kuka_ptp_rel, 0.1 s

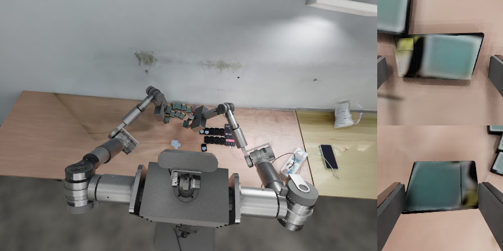R joints 146 -94 -118 -56 55 85 -53, 518 36 85, 6 63 -78, 99 -11 -1, 48. L joints -132 -92 130 -66 -34 93 51, 589 199 18, 0 -21 -98, -100 0 0, 69. Camera -125 -10 1236, 48 3 -88, 9 -100 1

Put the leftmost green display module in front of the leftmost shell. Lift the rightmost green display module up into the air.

R: GRIP(37.2)
L: PTP_REL {A1 0.12, A2 0.06, A3 -0.06, A4 -0.05, A5 0.03, A6 -0.15, A7 0.31}
L: GRIP(39.9)
